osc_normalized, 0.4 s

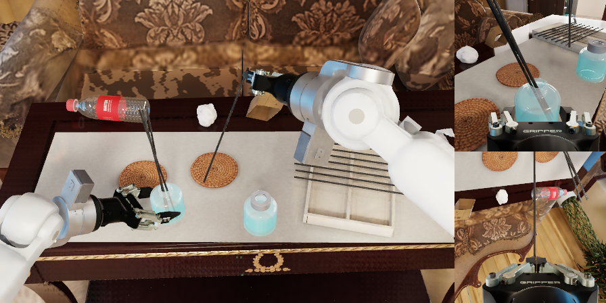R 727 -20 326, 79 47 -40, -29 86 42, 2. L 673 143 34, 51 -70 -50, -81 -58 0, 68. Camera 8 -3 886, 69 2 -72, 1 -100 -2

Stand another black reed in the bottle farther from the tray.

[-0.095, 0.343, 0.045, -0.194, -0.110, 0.173, 1.00, 0.000, 0.000, 0.000, 0.000, 0.000, 0.000, -0.12]
